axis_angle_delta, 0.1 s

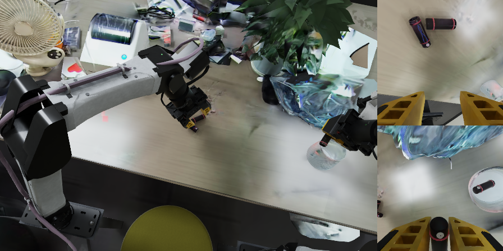R 345 -367 174, 37 20 -91, -32 -89 -32, 17. L 333 -8 123, 5 -45 -89, 70 -62 35, 38. Camera 24 -7 698, 43 3 -90, 20 -98 7

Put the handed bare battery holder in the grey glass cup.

right position: 0.7 -3.8 -0.1; rotation: -0.99 0.04 -0.10 9.8; gripper: 0.4
left position: 0.4 -0.1 -1.6; rotation: 0.71 0.23 0.67 10.4; gripper: 3.9
